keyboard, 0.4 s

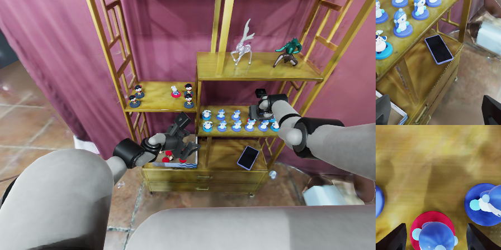R 343 558 648, -1 78 62, 100 -1 3, 48. L 22 475 407, 77 46 45, 51 -1 -86, 72. Base. Camera 903, 1 70 72, 100 -1 0

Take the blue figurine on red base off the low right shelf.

R> a2 f4 w4 L> f3 x1
